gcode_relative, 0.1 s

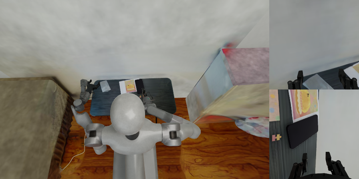R 418 -85 123, 82 15 -56, 55 9 83, 37. L 461 324 226, 93 -25 -26, -26 -97 3, 70. Camera -146 -24 1228, 47 1 -88, -1 -100 -2

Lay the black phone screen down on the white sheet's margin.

T1 G91 G1 X0.0 Y0.0 Z-0.7 A0.0 B0.0 C0.0 S37.9
